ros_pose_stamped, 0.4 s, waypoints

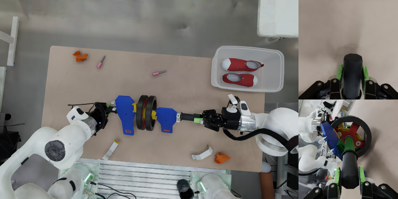R 416 -207 135, 1 98 -21, 52 -19 -83, 31. L 420 221 44, 40 -20 -89, 91 8 40, 31. Camera 448 11 819, 5 0 -100, 8 -100 0
right_pose: {position: {x: 0.4155, y: -0.2067, z: 0.1352}, orientation: {x: -0.751, y: -0.209, z: -0.172, w: 0.603}}
right_gripper: {position: 0.0313}
left_pose: {position: {x: 0.4200, y: 0.2213, z: 0.0440}, orientation: {x: 0.673, y: 0.702, z: 0.071, w: 0.220}}
left_gripper: {position: 0.0309}

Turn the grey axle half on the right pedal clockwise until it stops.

right_pose: {position: {x: 0.4172, y: -0.2035, z: 0.1340}, orientation: {x: -0.775, y: 0.103, z: 0.077, w: 0.619}}
right_gripper: {position: 0.0000}
left_pose: {position: {x: 0.4196, y: 0.2209, z: 0.0436}, orientation: {x: 0.673, y: 0.702, z: 0.071, w: 0.221}}
left_gripper: {position: 0.0000}
